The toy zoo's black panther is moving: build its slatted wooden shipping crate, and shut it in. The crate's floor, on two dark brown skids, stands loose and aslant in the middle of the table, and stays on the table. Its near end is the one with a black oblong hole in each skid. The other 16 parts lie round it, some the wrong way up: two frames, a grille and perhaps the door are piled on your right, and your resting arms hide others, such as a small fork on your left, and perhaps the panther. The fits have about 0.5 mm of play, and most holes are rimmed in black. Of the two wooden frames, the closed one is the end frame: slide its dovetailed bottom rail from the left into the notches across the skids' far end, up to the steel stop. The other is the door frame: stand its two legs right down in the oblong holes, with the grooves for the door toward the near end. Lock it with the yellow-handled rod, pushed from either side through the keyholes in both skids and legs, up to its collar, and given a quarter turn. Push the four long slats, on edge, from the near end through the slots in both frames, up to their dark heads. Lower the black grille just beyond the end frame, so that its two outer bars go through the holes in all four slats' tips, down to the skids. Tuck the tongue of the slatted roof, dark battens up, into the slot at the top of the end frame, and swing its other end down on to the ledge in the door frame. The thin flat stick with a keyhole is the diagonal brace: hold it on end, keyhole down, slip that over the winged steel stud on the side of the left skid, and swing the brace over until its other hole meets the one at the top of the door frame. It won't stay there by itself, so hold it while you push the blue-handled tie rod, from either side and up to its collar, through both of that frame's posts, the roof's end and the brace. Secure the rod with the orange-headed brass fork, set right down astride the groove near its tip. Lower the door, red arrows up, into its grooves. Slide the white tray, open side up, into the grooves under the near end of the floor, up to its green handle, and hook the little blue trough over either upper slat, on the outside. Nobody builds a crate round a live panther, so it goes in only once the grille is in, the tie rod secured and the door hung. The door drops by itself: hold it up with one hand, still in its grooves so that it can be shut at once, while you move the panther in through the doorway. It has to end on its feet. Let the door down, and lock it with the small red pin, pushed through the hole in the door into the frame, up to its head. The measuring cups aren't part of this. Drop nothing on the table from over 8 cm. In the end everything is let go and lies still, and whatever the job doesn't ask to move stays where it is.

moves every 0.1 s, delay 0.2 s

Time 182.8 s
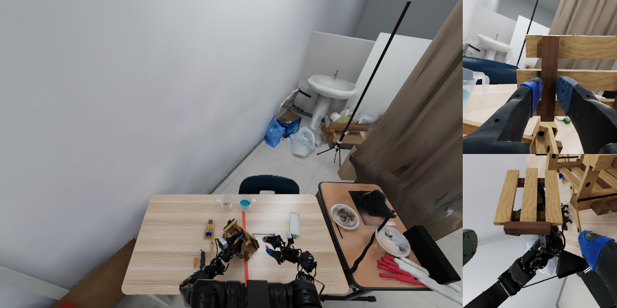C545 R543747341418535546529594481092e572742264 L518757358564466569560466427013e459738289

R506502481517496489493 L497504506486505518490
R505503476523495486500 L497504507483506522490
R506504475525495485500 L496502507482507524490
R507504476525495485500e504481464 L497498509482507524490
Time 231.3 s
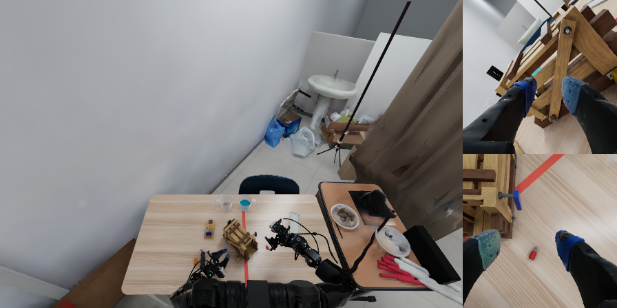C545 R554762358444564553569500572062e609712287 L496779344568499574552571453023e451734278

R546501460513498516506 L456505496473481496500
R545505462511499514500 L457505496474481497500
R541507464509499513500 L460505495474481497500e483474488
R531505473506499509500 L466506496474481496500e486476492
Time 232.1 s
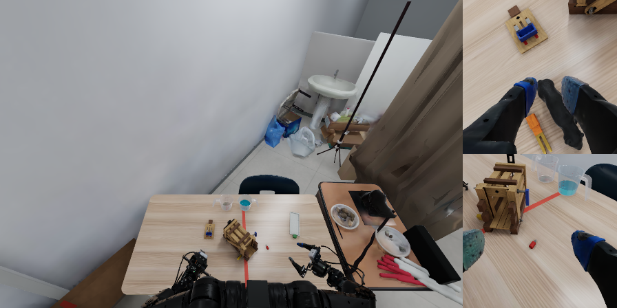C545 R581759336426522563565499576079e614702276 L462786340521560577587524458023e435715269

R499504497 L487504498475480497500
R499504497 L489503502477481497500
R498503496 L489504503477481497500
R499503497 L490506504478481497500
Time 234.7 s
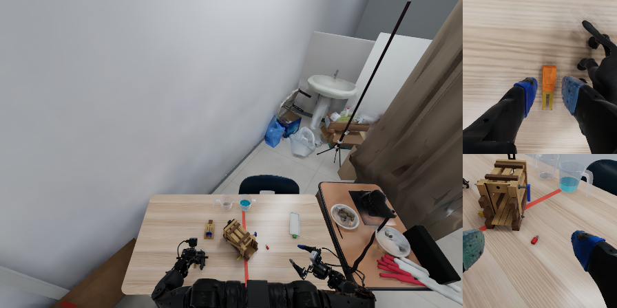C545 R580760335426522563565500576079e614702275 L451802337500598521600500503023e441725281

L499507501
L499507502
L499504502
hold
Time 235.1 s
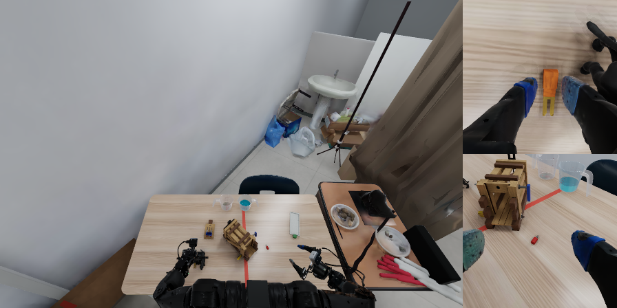C545 R580760335426522563565500576079e614702275 L451805337500598521600500502023e442726281

hold
L500501499501500501477
L500501499500500501477
L500501499500500500487
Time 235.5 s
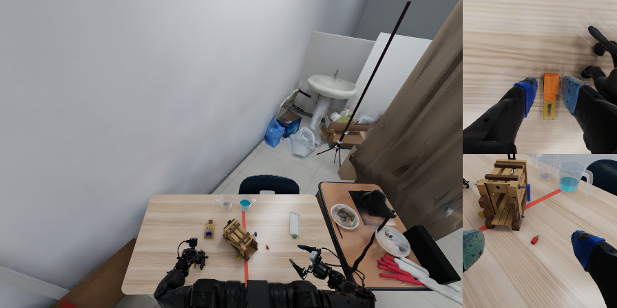C545 R580760335426522563565500576079e614702275 L451805338499597523600500502013e442726282

L500501499500500500488
L500500499500499500488
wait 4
L501486499501501500490
L502471500503502500490
L508456505515507499490
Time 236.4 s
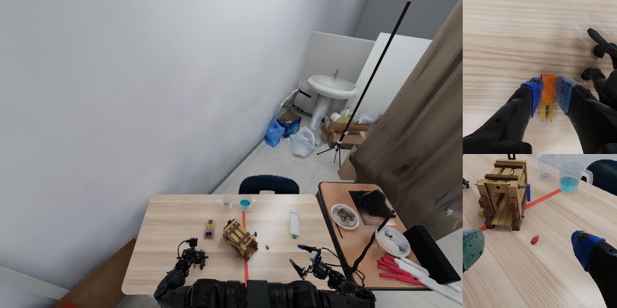C545 R580760335426522563565500576079e614702275 L452804337500597523600499501013e440724280

L516450507526513497490
L524453502529517496490
L525456502529517496490
L530461501528517495490
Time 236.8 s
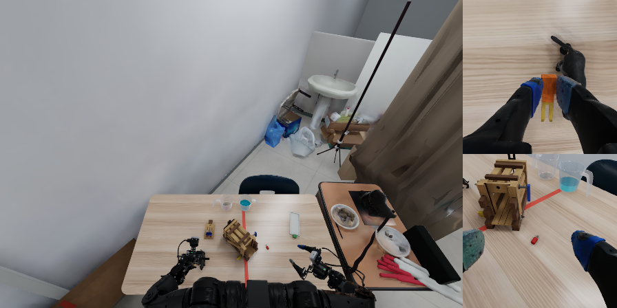C545 R580760335426522563565500576079e614702275 L457786340508586551599499487013e434714274

L533464501528516494490
L540468501528516491490
L545472502528516488490
L553479501526516485490e517536482
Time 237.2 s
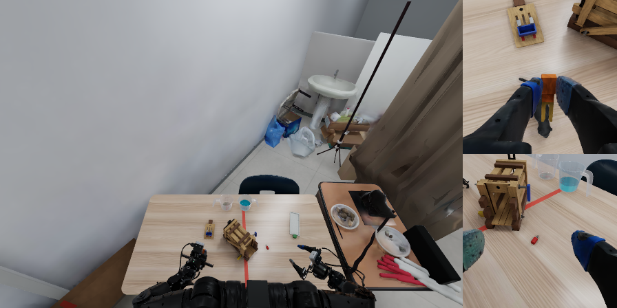C545 R580760335426522563565500576079e614702275 L470771342529556577593501464013e432708269

L556485500524515484490e525546485
L558484504524513482490
L559486505524514482490
L555491505521513484490
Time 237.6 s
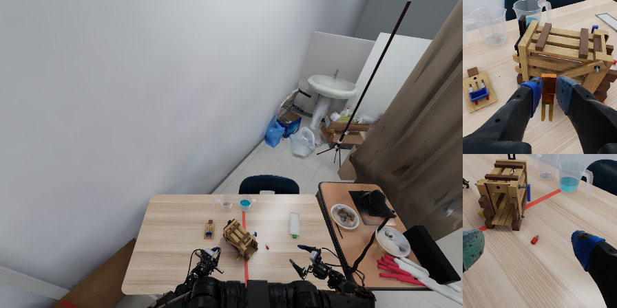C545 R580760335426522563565500576079e614702275 L493763341556517581582498443013e440721266

L548496507518511486490
L533505510511507492490
L520513512504503497490
L508510508
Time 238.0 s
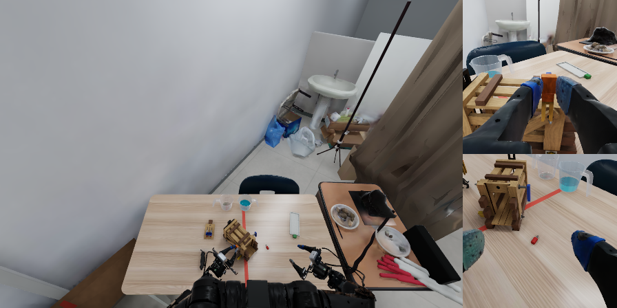C545 R580760335426522563565500576079e614702275 L513762343568485571572499431013e452735269

L502503504
L500498502
L500497502
L500497502
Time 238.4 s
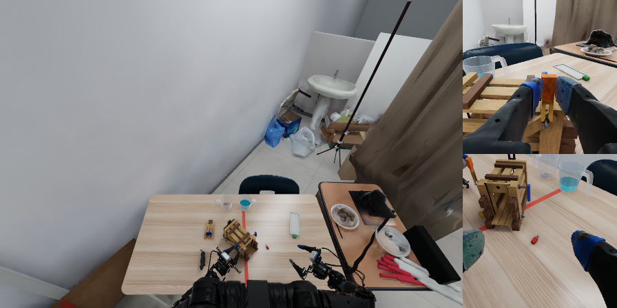C545 R580760335426522563565500576079e614702275 L515765344569485571572499430013e456738272

L500498502
L501498502
L500499501
hold
hold
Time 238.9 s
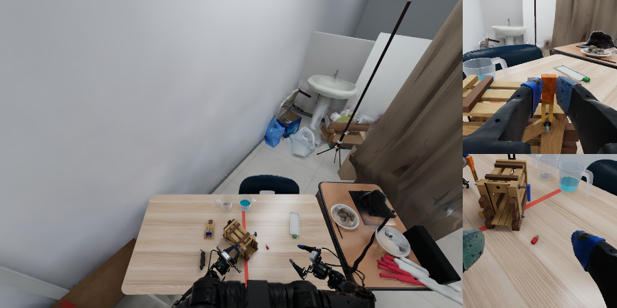C545 R580760335426522563565500576079e614702275 L515764345569484571572499430013e456738273

hold
L500503500
L501506500501500500490
L501507500
L501506500
L500505500
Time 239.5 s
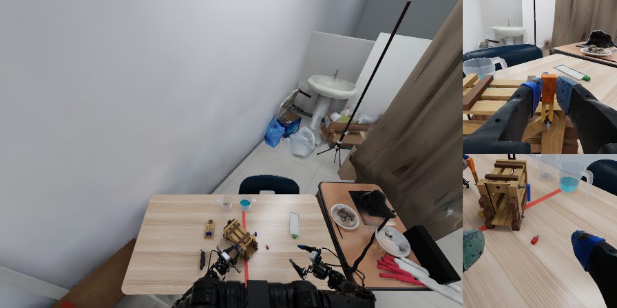C545 R580760335426522563565500576080e614702275 L515766345569484570571500430013e457739273

L500504500
L500504500
L500504500
L500504500
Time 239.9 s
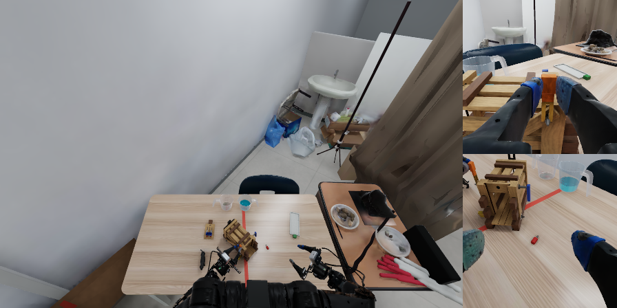C545 R580760335426522563565500576080e614702275 L515767345569483570571500430013e458739274

L500505500
L500507500
L500508500
L500507500
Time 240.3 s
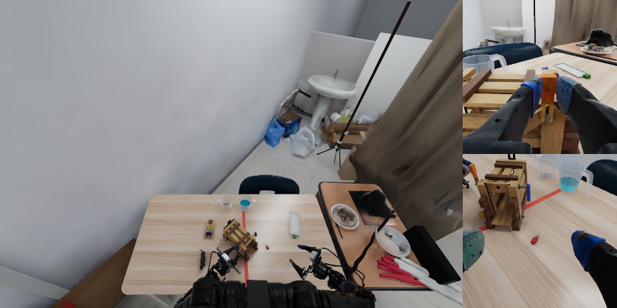C545 R580760335426522563565500576080e614702275 L515769345569483570571500430013e459740275

L500507500
L500508500
L500507500
L500504500
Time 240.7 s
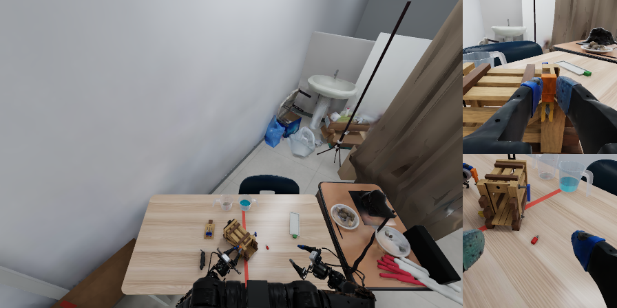C545 R580760335426522563565500576080e614702275 L515772345569483570571500430013e461741276

L500502500
hold
hold
hold
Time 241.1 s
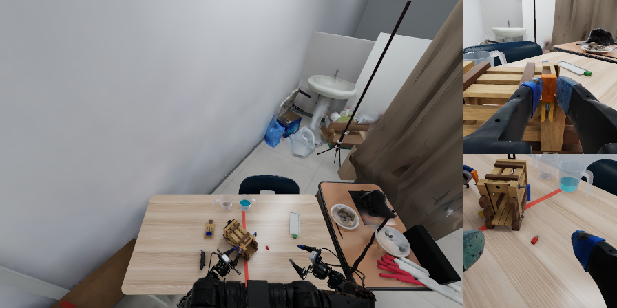C545 R580760335426522563565500576080e614702275 L515772345569482570571500430013e461741276

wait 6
L500501500500500500514
L500501500500500500514
L500500500500500500511
L501495500
L494497494
L488499489
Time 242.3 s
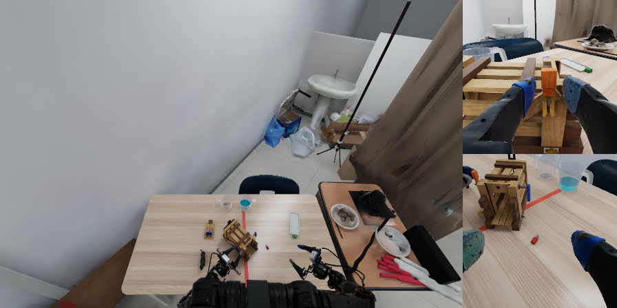C545 R580760335426522563565500576080e614702275 L515773345569484571572500430025e461741276

L486502487
L489501489
L491498491
L492497493
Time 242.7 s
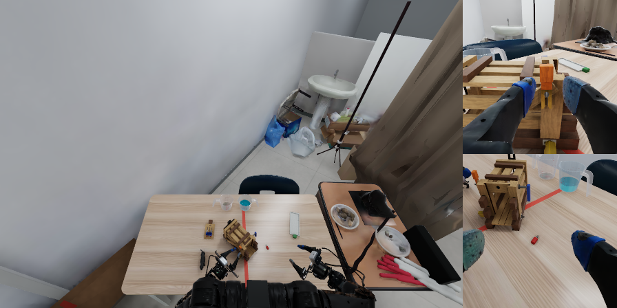C545 R580760335426522563565500576080e614702275 L512773341570483570571500429025e459740274

L492497495
L492497496
L492497495
L492498495
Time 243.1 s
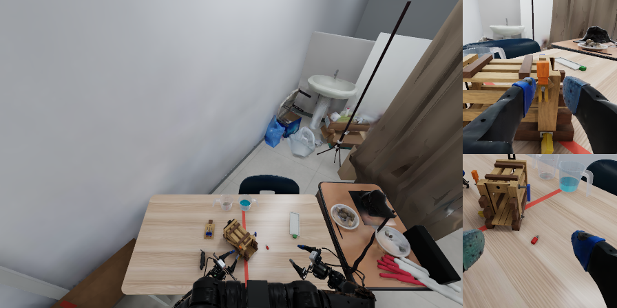C545 R580760335426522563565500576080e614702275 L510772338570483569570500429025e457739272

L495498497
L496499500
L497499501
L497499501
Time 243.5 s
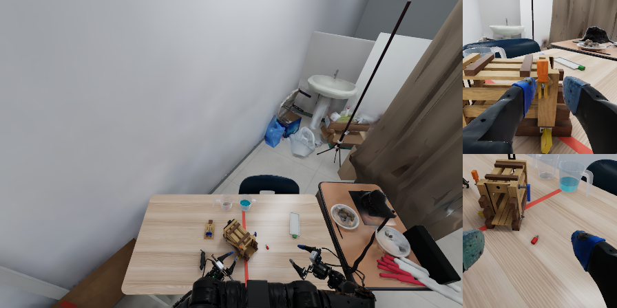C545 R580760335426522563565500576080e614702275 L509772337570483569570500429025e456738271

L498498501
L498498501
L498500500
hold
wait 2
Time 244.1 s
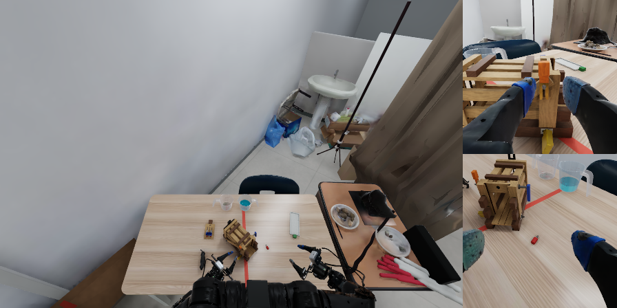C545 R580760335426522563565500576080e614702275 L508772337570483570571500429025e456738271

hold
L495495504497498501528
L490489508495495503528
L478497517488490506515
L469510524482485507500
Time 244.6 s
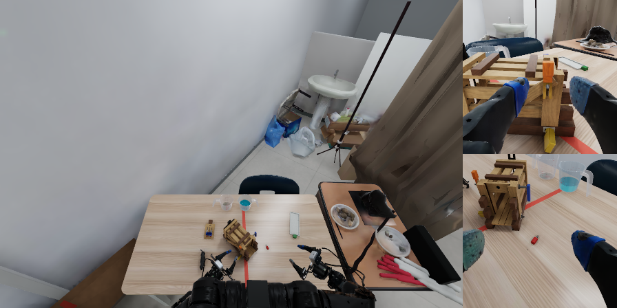C545 R580760335426522563565500576080e614702275 L506770339567487573573498432051e454736270

L463518528480482509500
L463520528480482510500
L462520529479482510500
L461520530479482509500
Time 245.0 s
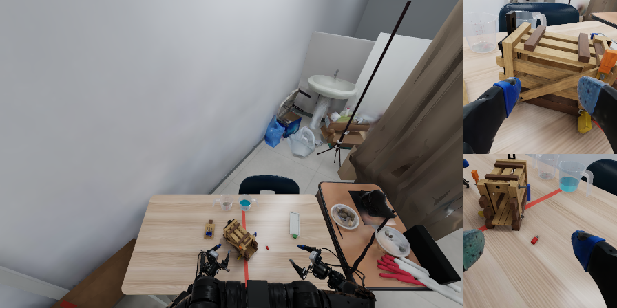C545 R580760335426522563565500576080e614702275 L491778349547518586588491454052e449733268

L462518532480482509500
L462518533481482510500
L467519532483484508500
L472521530485486507500
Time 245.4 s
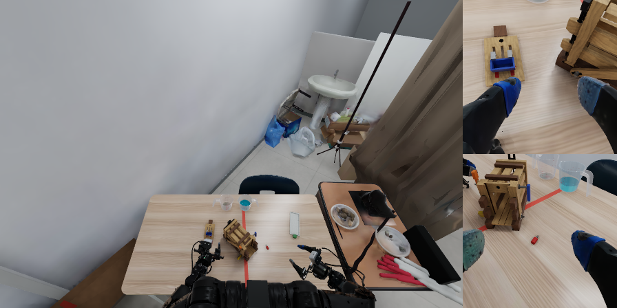C545 R580760335426522563565500576080e614702275 L474788359519552583598495481052e449733273

L484519523491491504500
L497518517497497501500
L502513507
L503504503
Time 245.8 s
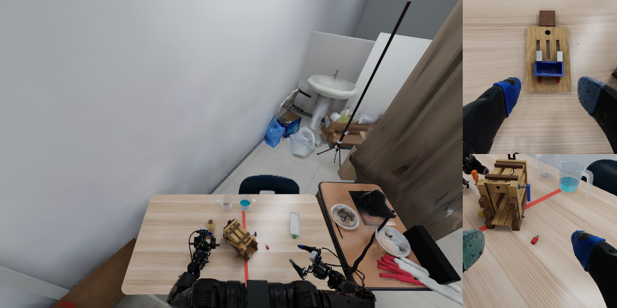C545 R580760335426522563565500576080e614702275 L466795368503564577600499496052e453736282

L503499503
L504499503
L504499502
L504499502
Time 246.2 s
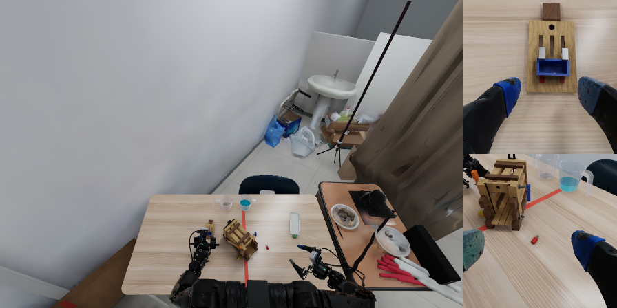C545 R580760335426522563565500576080e614702275 L465797369503564576600499497052e454737283

L503499502
L502499501
hold
hold
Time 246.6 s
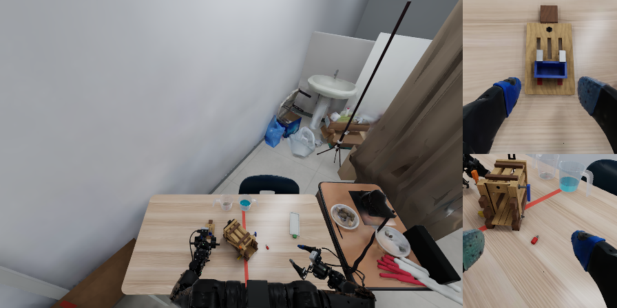C545 R580760335426522563565500576080e614702275 L466796369504564577600499496052e455737284

hold
L500505503
L501508506
L501508507501500500500
L501507506
L500504503
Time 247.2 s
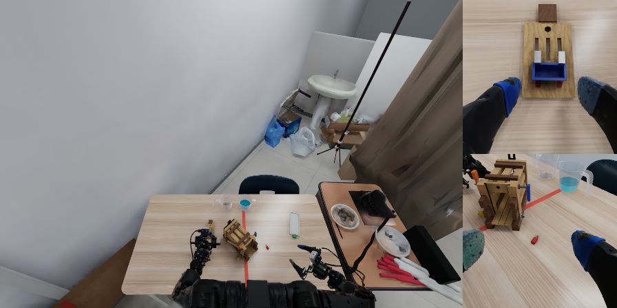C545 R580760335426522563565500576080e614702275 L467799371504563577600499495052e456738286

L500503504
L500504505
L500506505
L500506504
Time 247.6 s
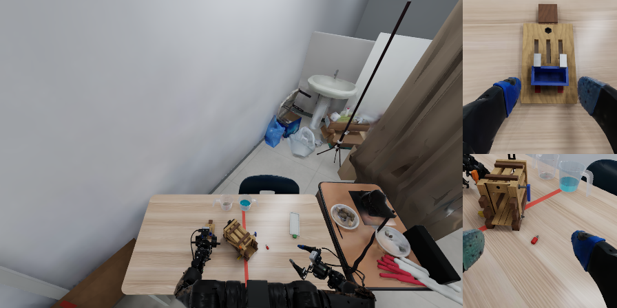C545 R580760335426522563565500576080e614702275 L467801373504563577600500495052e458738288

L500503502500500501460
L500501501501500501460
L500500501501500500461
L500500500500500500465
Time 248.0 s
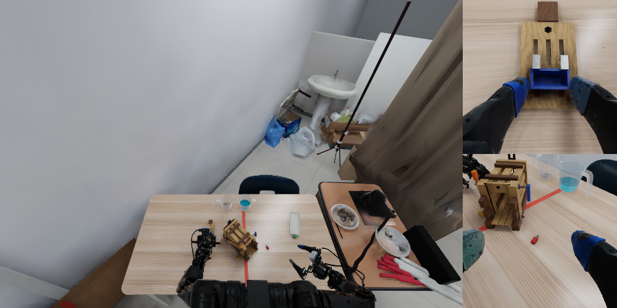C545 R580760335426522563565500576080e614702275 L467802373504563578600500495035e460739289

L500500501500500500465
L499500501500499500465
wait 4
L502485498500502500490
L505471496500504500490
L518467484500516500490
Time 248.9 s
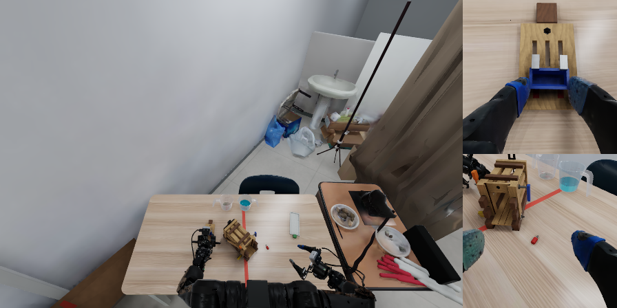C545 R580760335426522563565500576080e614702275 L469801373505564577600500493035e458738288

L532472470499528501490
L541479462498534501490
L543483461498534501490
L540486466498531501490
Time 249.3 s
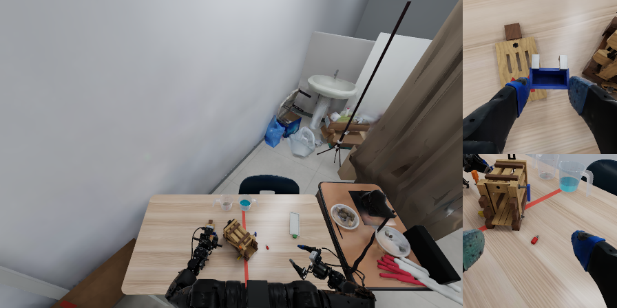C545 R580760335426522563565500576080e614702275 L479788366529563572593500463035e449733283

L538488471498529501490
L530494488499518501490
L522495506500508501490
L512498508
